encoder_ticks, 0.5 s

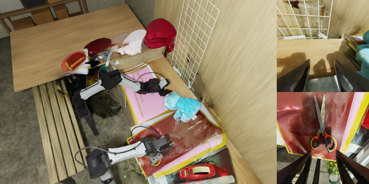R joints -4 88 62 -50 -3 -12, 312 -289 106, 24 4 -97, 16 -99 0, 61. L joints -17 148 103 24 -10 -8, 661 110 53, 93 -10 -36, -8 -99 6, 63. Camera 107 -501 1195, 24 50 -83, 90 -43 0
2008,3050,2751,1474,2012,1911,61,1859,3730,3217,2318,1937,1959,63

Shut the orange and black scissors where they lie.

2007,3051,2756,1471,2011,1910,61,1861,3719,3217,2332,1943,1965,64
